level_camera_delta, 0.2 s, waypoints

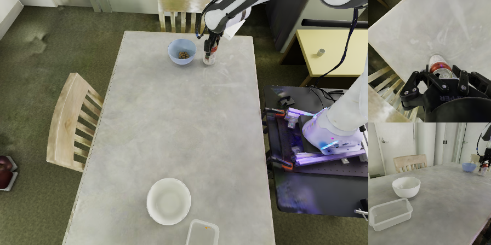R 138 763 801, 0 100 -1, -55 -1 -83, 76. Camera 852, 0 89 46, 100 0 0

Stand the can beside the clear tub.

R496505506500500500501
